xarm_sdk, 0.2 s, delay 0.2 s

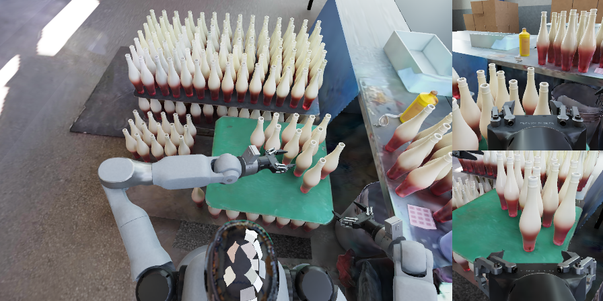R 301 -457 507, 77 29 -57, 36 -93 2, 102. L 461 -243 618, 35 -87 -34, -93 -37 0, 64. Camera -83 37 1473, 56 -2 -83, -1 -100 2
right.set_servo_cartesian([300.5, -456.8, 506.7, 178.2, -55.4, 22.7])
right.set_gripper_position(850)
left.set_servo_cartesian([460.9, -242.7, 618.5, -179.8, -70.0, -68.3])
left.set_gripper_position(533)

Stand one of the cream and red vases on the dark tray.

left.set_servo_cartesian([466.9, -297.0, 613.4, -180.5, -70.0, -72.9])
left.set_gripper_position(513)
